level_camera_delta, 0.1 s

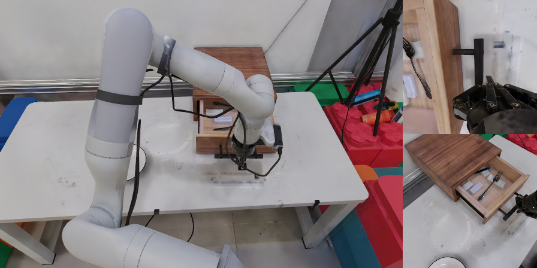R 135 765 551, 1 98 20, -1 20 -98, 0. Camera 829, 0 74 67, 100 0 0

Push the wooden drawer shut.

R501500538500499499500
